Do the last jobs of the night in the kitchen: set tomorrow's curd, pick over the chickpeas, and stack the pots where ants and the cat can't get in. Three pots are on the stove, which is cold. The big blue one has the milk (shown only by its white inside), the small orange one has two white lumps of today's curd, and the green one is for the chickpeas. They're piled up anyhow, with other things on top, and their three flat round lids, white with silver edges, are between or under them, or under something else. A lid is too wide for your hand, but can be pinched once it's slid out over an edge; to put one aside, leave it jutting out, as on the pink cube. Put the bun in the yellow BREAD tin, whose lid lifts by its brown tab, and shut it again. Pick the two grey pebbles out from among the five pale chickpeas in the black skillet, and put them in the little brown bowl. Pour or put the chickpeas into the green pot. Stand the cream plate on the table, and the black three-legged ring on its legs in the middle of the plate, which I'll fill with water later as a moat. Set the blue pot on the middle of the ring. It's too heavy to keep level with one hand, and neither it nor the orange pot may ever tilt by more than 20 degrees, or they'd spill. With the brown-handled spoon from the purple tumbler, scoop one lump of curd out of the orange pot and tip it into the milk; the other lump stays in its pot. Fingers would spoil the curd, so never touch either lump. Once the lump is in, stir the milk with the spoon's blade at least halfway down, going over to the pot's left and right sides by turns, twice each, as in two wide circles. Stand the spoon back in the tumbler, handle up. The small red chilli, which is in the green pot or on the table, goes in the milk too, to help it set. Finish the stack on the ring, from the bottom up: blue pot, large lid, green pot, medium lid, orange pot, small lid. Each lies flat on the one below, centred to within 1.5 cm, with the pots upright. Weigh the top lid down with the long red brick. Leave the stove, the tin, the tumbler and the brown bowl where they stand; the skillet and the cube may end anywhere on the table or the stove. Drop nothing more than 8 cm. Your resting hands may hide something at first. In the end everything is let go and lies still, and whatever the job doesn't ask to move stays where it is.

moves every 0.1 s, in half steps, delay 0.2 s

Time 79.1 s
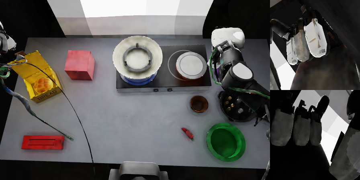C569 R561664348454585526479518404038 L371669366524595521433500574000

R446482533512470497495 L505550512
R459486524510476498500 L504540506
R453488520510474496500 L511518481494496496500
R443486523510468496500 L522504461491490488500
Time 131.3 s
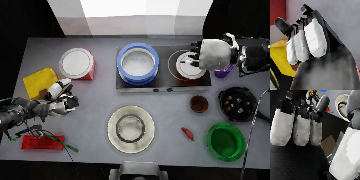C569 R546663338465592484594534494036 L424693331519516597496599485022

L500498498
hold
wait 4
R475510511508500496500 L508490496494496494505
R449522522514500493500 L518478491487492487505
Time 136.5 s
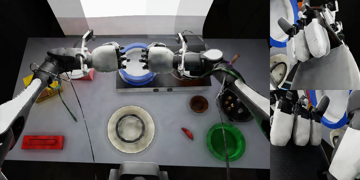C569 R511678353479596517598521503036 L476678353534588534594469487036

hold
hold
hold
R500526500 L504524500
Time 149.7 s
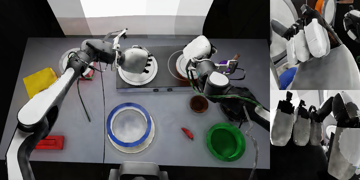C569 R556674343498600507525507404000 L494690357504594535597505474000

L502544498
L504542498
L504540498
L502526498
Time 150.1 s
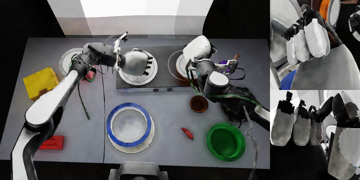C569 R556674343498600507526507404000 L494697357504594535597505475000

L500518496
L481518485
L465518476
L449518470
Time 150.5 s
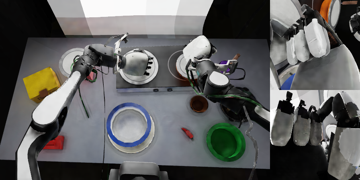C569 R556674343498600507526507404000 L495697358506593536597503475000

L438520469
L451518480
L453518482
L455518482
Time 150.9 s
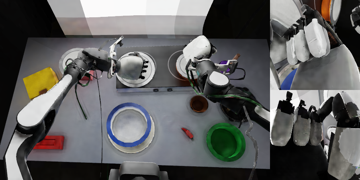C569 R556674343498600507526507404000 L489697354507593536597502474000

L457518480
L465520486
L469520487
L471518487
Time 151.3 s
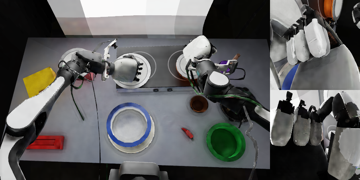C569 R556674343498600507526507404000 L484697352507593536597503474000

L469520485
L469518485
L469518485
L469520485
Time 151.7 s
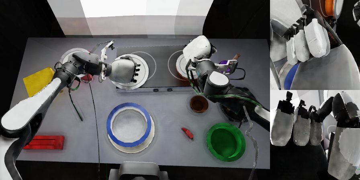C569 R556674343498600507526507404000 L482697350507593536597502474000

L475518489
L482518493
L484520493
L486520493
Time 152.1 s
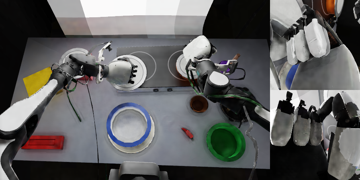C569 R556674343498600507526507404000 L480697349507593536597502474000

L486518493
L486518493
L486518495
L488518495
L490518492
R487510515 L486516491
R473520529 L479516489
R460526536 L479516489
R458526534 L484518491
R469518522 L486518493
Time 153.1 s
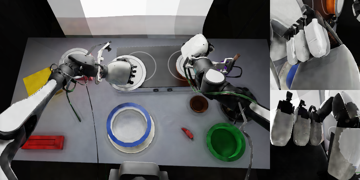C569 R553677348498600507525507403000 L478697349507593536597502474000

R484508509 L488504495
R494502502 L488492495
L490486496
L496486500
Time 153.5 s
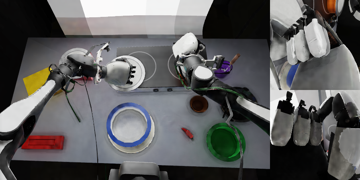C569 R548680350498600506527507404000 L477697348505594535597504475000

L502482502
L506476504
L506472506
L508468508504500494500
